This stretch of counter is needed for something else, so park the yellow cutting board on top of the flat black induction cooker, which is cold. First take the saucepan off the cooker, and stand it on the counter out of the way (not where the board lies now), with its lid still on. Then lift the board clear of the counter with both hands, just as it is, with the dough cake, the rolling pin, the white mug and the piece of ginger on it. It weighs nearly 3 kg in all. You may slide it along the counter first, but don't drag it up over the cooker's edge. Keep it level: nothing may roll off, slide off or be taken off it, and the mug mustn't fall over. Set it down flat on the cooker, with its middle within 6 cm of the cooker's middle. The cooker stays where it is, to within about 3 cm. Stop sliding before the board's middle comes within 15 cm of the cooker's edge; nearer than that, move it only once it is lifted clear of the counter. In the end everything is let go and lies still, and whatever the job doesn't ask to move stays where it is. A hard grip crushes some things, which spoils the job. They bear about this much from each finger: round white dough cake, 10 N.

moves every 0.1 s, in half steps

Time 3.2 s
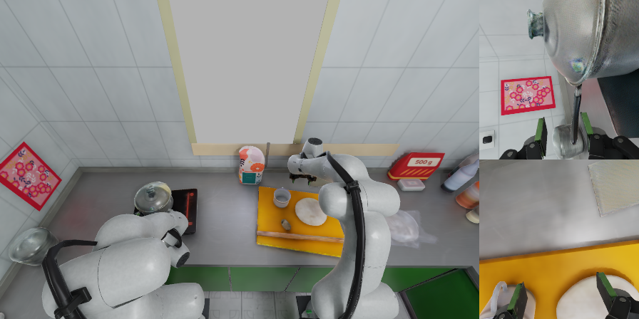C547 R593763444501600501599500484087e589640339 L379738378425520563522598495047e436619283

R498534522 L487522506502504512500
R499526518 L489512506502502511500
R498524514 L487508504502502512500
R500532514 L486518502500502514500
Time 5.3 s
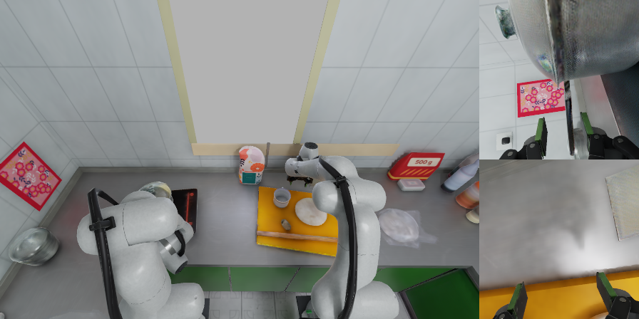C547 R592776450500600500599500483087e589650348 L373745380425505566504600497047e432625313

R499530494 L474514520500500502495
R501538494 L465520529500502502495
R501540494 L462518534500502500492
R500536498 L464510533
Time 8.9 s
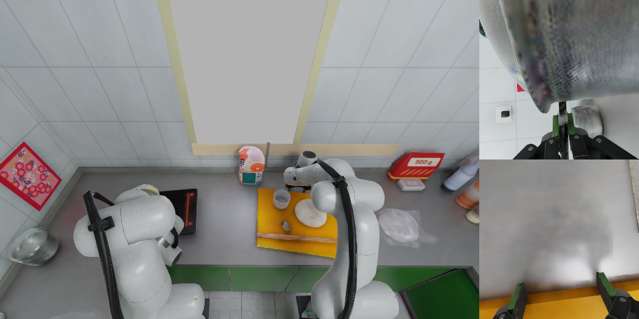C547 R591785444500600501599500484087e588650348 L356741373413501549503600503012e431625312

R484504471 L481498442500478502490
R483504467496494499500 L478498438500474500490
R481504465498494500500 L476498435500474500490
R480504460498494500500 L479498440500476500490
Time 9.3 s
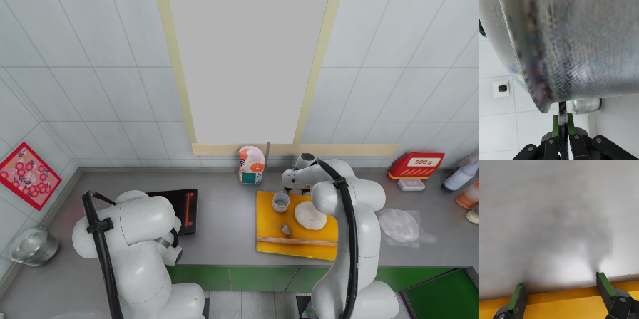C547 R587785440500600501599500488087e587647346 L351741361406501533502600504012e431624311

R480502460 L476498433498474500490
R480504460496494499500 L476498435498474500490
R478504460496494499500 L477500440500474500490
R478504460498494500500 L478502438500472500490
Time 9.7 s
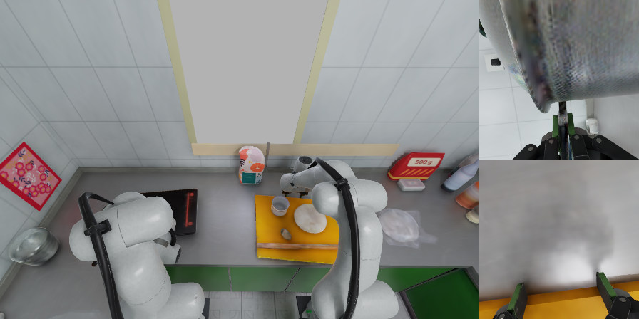C547 R584785434500600501600500491087e586645344 L346741347401501515502600504012e430624311

R482502463 L479502444500474502490
R481504456498494500500 L476504446500474502490
R481504456496494499500 L477506440500472500490
R482504461496494499500 L480506446500476500490
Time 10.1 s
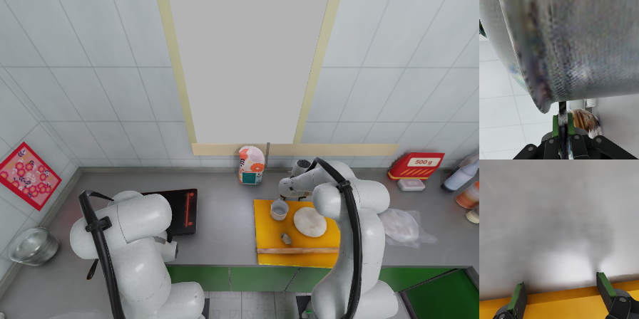C547 R580785428500600501600500495087e585642341 L342741335400501495501600504012e428625313

R482504459496494499500 L480506448498476500490
R480504458498494500500 L479508442498470500490
R484504461 L482510450500474500490
R483504457498496500500 L479510456500476500490
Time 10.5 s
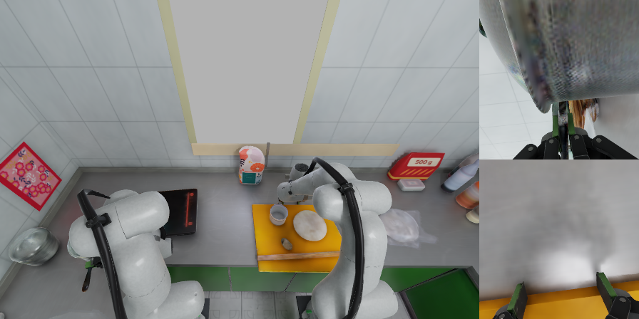C547 R577785422500600501600500498087e584639338 L337743324403501477500600504012e426627315

R481504454498494500500 L480512446498472500490
R484504461 L484510451498474500490
R483504457496496499500 L479510456500476500490
R485504457498496500500 L483512453500472500490
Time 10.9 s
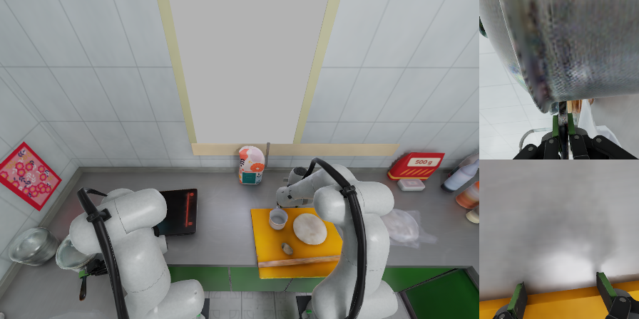C547 R573785416500600501600500502087e583637335 L334745314408502460500600504012e423629319

R486504463 L485508455498474502490
R485504455496494499500 L481526465498480500490
R488504460496496499500 L489540470500482500490
R488502462 L490538464500480500490
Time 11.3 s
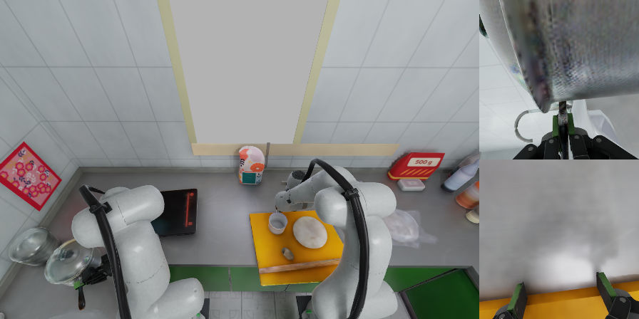C547 R571785410500600501600500505087e583635333 L331750305416502445500600504012e419634325

R490504464498496500500 L489536482498490502490
R491504470 L500534502
R492504472498496500500 L505536505
R492504472 L502530498
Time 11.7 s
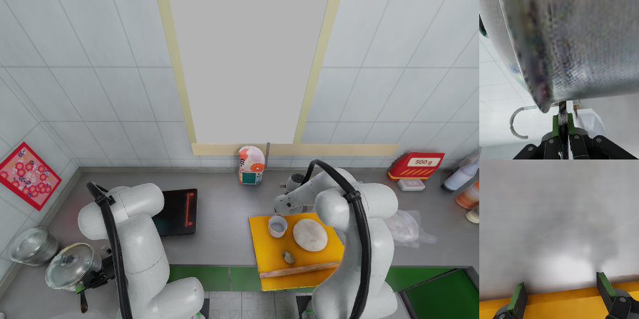C547 R569785406500600501600500507087e582633331 L330757304417501444500600503012e416640332

R494504473 L500522500
R496504477 L502516500
R496504477496498499500 L502516498
R495502479 L500516498
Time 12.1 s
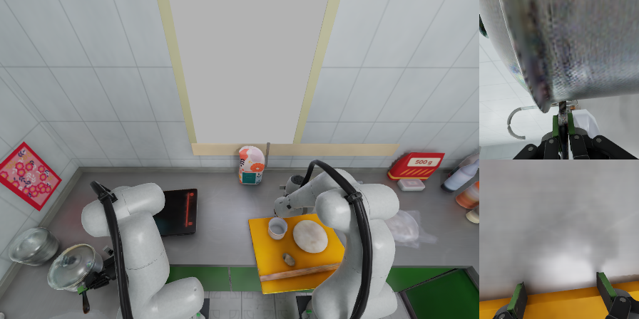C547 R568785403500600501600500509087e582633330 L330761304417501444500600503012e415644335

R495504479 L500516498
R497504481 L502514500
R497504483 L502514498
R498504486 L502510498500500500524
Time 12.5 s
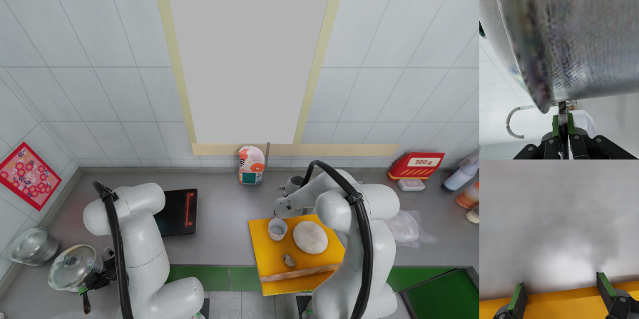C547 R567785402500600501600500509087e582632329 L330762304417501444498600503012e414646337

R498504486 L502508498500500498524
R498504488 L502506500500500498524
R498504488 L502506500498500498516
R500504488 L502508498498500498507
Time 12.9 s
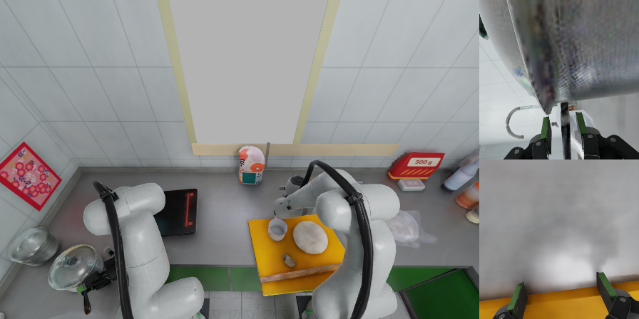C547 R567785402500600501600500509087e582632329 L330762304417501444498600504036e414646337

R500504488 L502508498
R500504488 L502506498
R500504488
R498504488
R500504488
R500504488
R498504488
R500504488
R500504488
R498504488
R498504488
R500504488
R500504488
R498504488
R498504488
R500500490 L509498508
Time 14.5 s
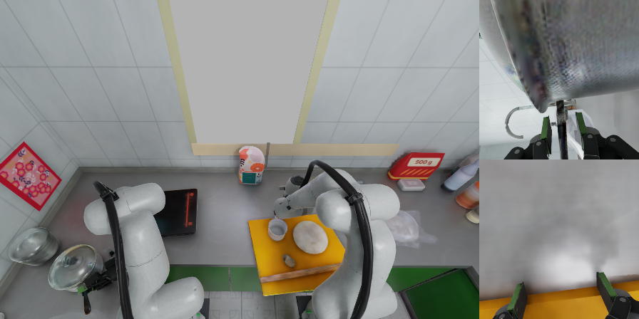C547 R567785402500600501600500509087e582632329 L330763304417501444499600503036e414646337

R500496490 L518496513
R501486494 L540492529500500498500
R501476496 L554488539501500494500
R500480498 L544488531
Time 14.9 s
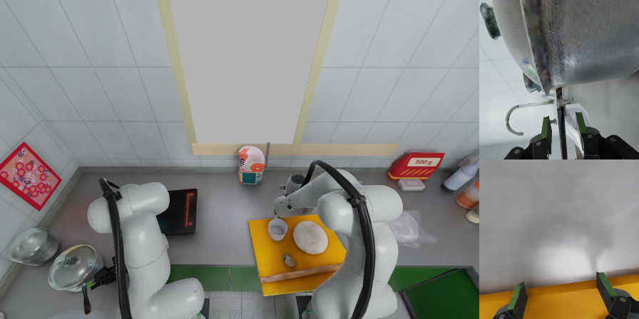C547 R568783402500600500600500509087e582631327 L337763309417503444501600504036e417644337

R501472506 L538484530506504485500
R502466511 L539488533510506473500
R502468511 L534482530510506477500
R507462507 L534478528508506477500
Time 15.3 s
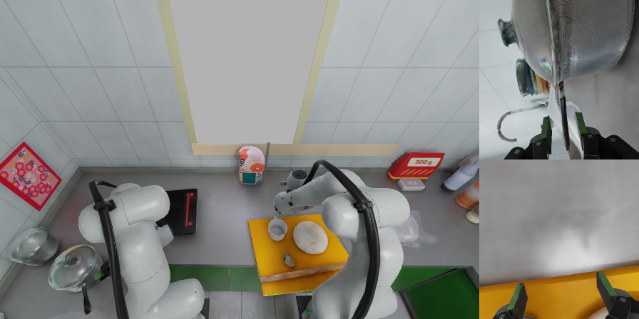C547 R568776403500600500600500509087e583628322 L345760317417519448516598510036e423632324

R513458506500498502500 L543494533509508469500
R513462506 L536490530510506477500
R525472494499500506500 L534476528509506479500
R537484484498500510500 L541492533509508471500
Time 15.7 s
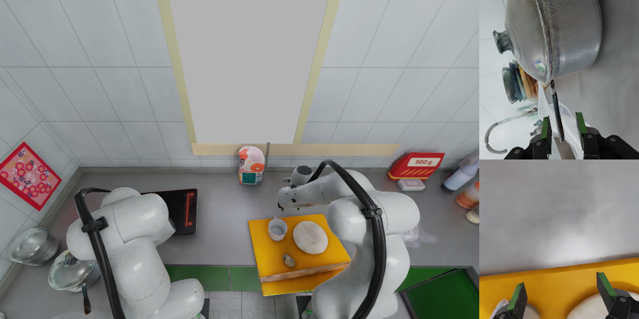C547 R572769403497600500600503509087e585626318 L353759324420537453534593515036e427625311

R534486489499500508500 L535494532508506477500
R533486485499500508500 L535480524507504479500
R532498479499498508500 L544494529508506473500
R535500483499500508500 L539492533510506477500
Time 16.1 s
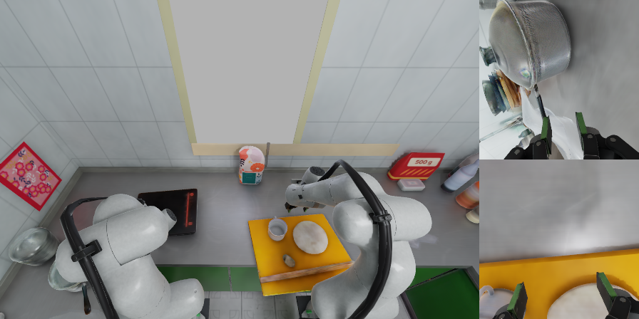C547 R581768400491600499599509509087e588624314 L361757331426554460551584520036e431621298

R537494486501500506500 L538482526507506479500
R529496482499498508500 L552498529508508473500
R535498481499500508500 L548498532508506475500
R539496482499500508500 L547490526507506479500
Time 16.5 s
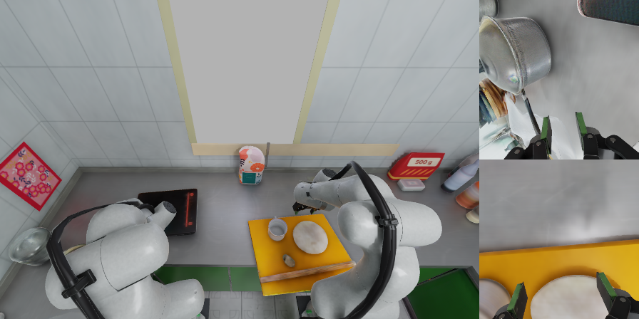C547 R588767396486599499599514509087e590623311 L370755338434568467564573522036e434619287

R531496483498500510500 L556498529508506475500
R535496481499500508500 L558498532510506475500
R539494484499500508500 L554494529508506477506
R533496485499500508500 L558500530508508475506
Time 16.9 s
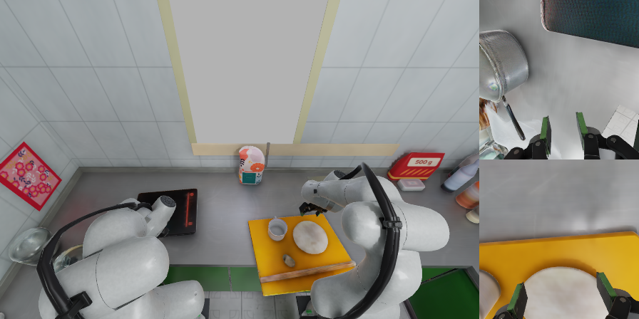C547 R595766393481598498598519509087e592622309 L381755345446580474577560523039e435618280

R535496481500500510500 L564502532508506475505
R537496482501498508500 L562498528510506477500
R533496481499498508500 L564500531510506475500
R535496483499500508500 L564500531510506475500
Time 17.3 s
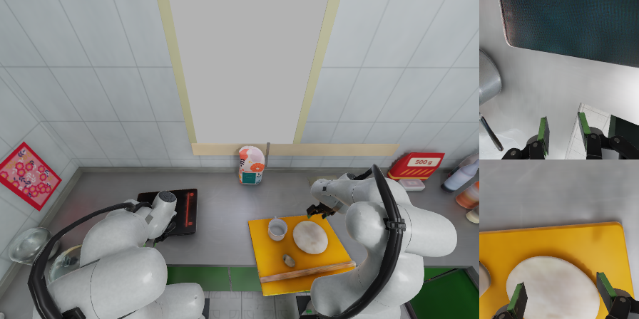C547 R603766389475597498596525509087e594622307 L394755352460590482587544524042e435619275

R539496484499500508500 L562500530508506475505
R537494484499500508500 L564500532508508475505
R535494483499500508500 L564500532508508475500
R537494484498500510500 L564500529508506475500
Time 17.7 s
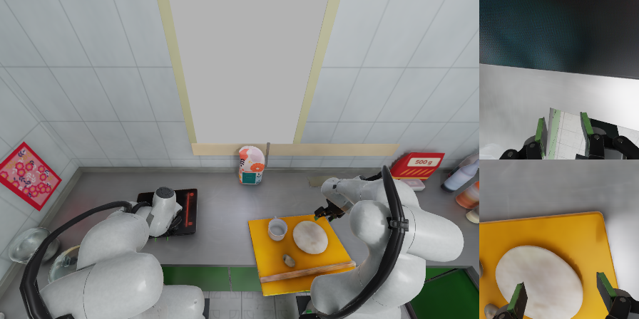C547 R610765385470595498595530508087e597622307 L407756359475596489594527521047e434619273

R537496484498500510500 L569500525508506473500
R537496486499498508500 L569502523508508473500
R537498486499498508500 L570504519508508475500
R537498484499500508500 L572506516506506475500
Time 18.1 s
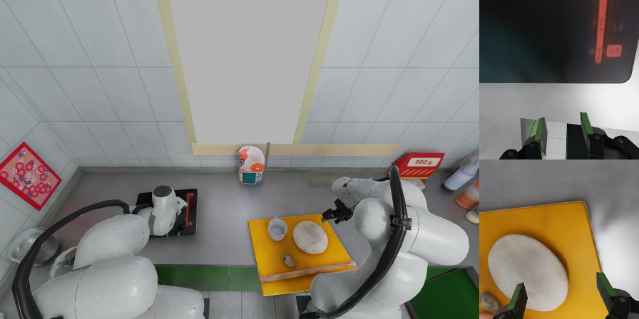C547 R618764381464593497593536508087e599622307 L421756364492600495598509518047e431619273

R539498484498500510500 L575504512506506475500
R537498482498500510500 L574504508506506475505
R537498482498500510500 L572506503506506475505
R537498482500500510500 L575508502504508474500
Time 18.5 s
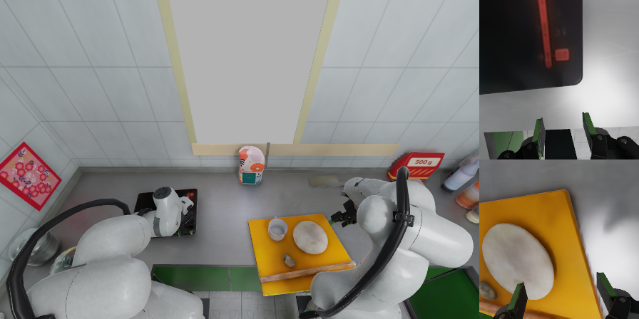C547 R625764377458591497590542508087e602623308 L436758365510600499599491514052e428620274

R534498479498500510500 L573508500504508476500
R534500477498500512500 L574510496502506476500
R534500475498498512500 L572510491502506478500e494500515
R533500471498498512494 L573510489502506478500e495500517
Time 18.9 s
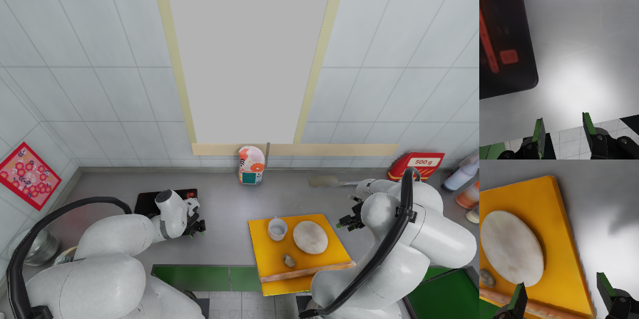C547 R632764371451587496587549508086e606624309 L450759364525597499596475510052e425620276

R529500470498500514494 L573512489502506478500
R525502470498500514500 L571514489502506478500
R525502468500500514500 L569512489501506480500
R523504467498500514500 L571512487501506480500
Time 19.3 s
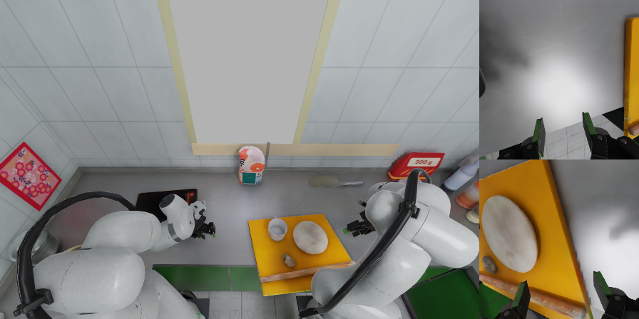C547 R637764365443582496582557507081e610626311 L465761362539592498592461506052e423620281

R520502467497500516500 L573512487501506480500
R520504465497498516491 L569514489502504478500
R518506462497498516491 L570512491502504478500
R514506462497500516494 L570510491502506478500
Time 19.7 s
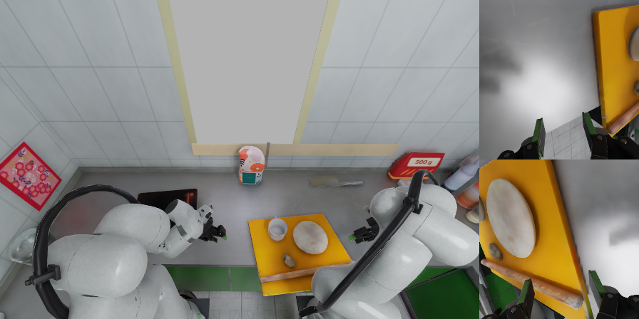C547 R640765358435576495576565506072e614628313 L478763360551586497586449504052e423620288

R513504459497500516494 L571512489501506480500e546498544
R513504459499500516494 L571512489501506480500e562498540
R511504459499498516494 L568512491501506480500
R511506459497498518495 L570512491501506480500
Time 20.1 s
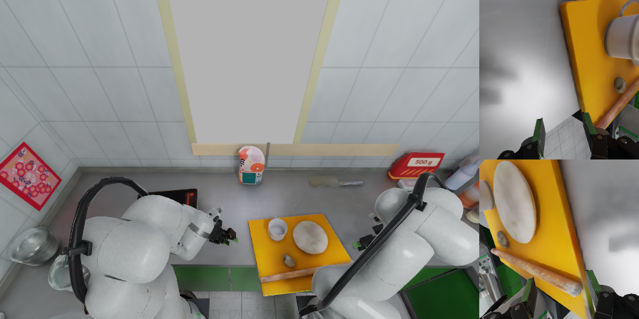C547 R642766350427568495568573506066e620631315 L492765357563578495578437500052e434620296

R511508459495498517495 L570510491502506478500
R513506459497500516500 L569512489502506478500
R513504458497500516494 L568512482501504480500
R511504457497500516494 L565512476501504480500
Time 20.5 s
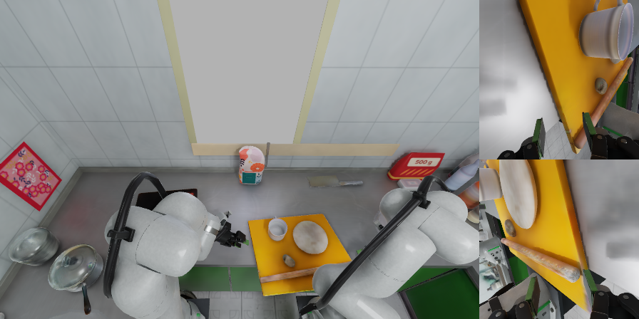C547 R643767340419558495558582504056e627636317 L508768354575566492566425497052e452622302

R511506459497498516500 L563512472501506480500
R508510463498498512500 L547514459501506482500
R507512467498498510500 L533516445501504484500
R507512471499498508500 L524512437502502486500
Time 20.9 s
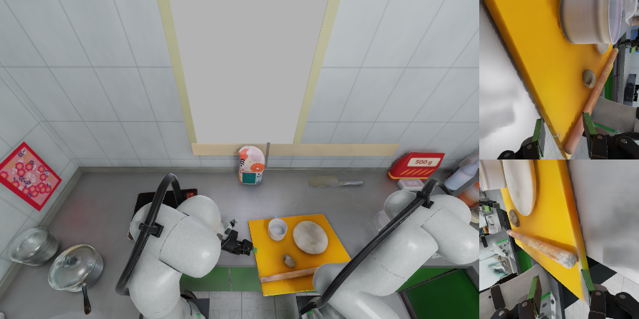C547 R644769333414551494551586504054e632639319 L518770344582556489556417495052e462625303

R505508481 L514506464501502492500
R504506486 L507506471501502496500
R502504490 L505504468501502496500
R500508488 L502506460501500494500
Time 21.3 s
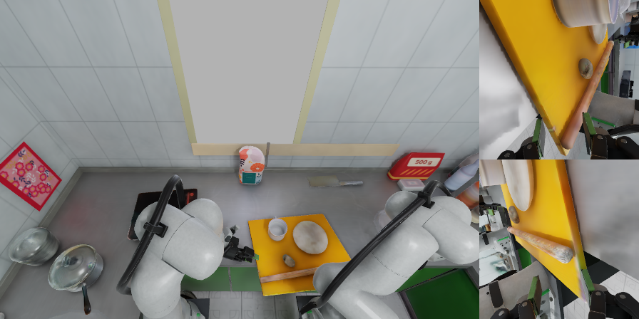C547 R645771331414550494550587504054e634641319 L519772338584553489553415494052e464625303

R502508488 L503504470
R502508490 L502502478501502496500
R503504492 L503502480
R503504494 L502502486
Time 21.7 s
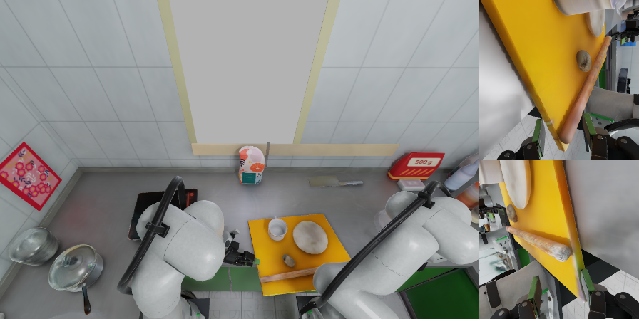C547 R645772330414550494550587504054e634641319 L520772333585551488551414494052e465625303

R501504492 L500502488
R501506492 L502502486500500498500
R501506492 L501502482
R503504492 L501502482501502496500
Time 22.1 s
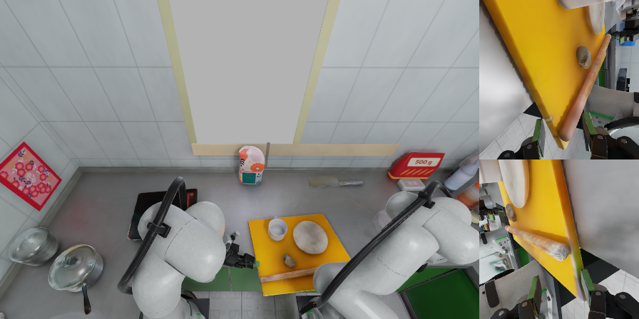C547 R644772329414550494550587504054e634642319 L520773331586550488550414494052e466626303

R503502494 L502502488
R503502494 L501502496
R501502496 Le491498505
R501502496 Le487496504
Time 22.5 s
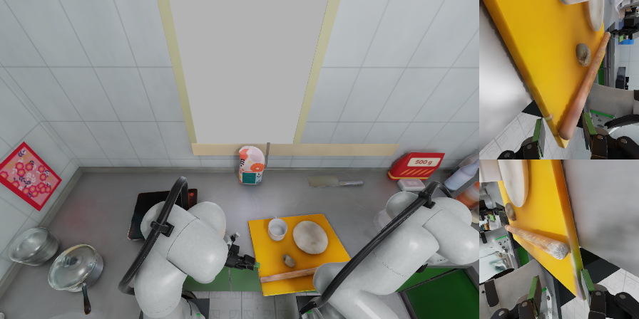C547 R645773329414550494550587504054e634642319 L520773330586550488549413494052e467626303

hold
L501496496
L499498496
hold
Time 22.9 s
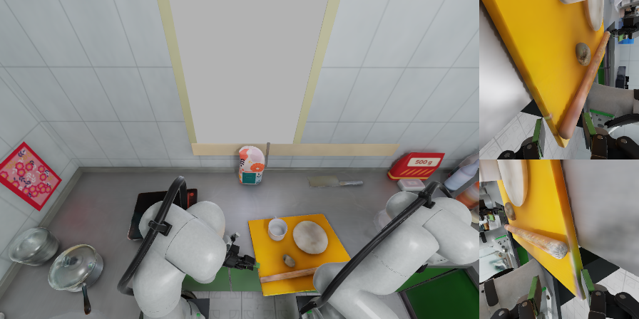C547 R645773328414550493550587504054e635642319 L520773330586550488549413493052e466626304

hold
hold
hold
hold
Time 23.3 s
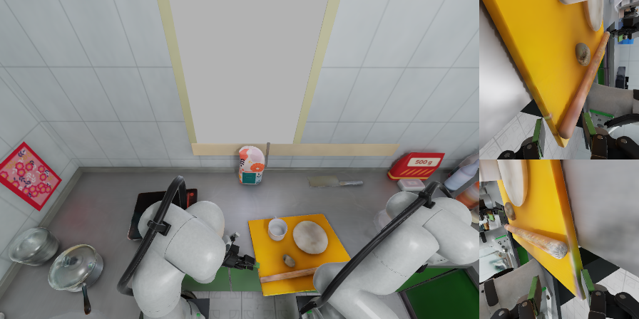C547 R645773328414550493550587504054e635642319 L520773330586550488549413493052e465626304

hold
R500506500 L500504500500496500500
R500512500 L502510500500494500500
R496526497 L504522501500488500500
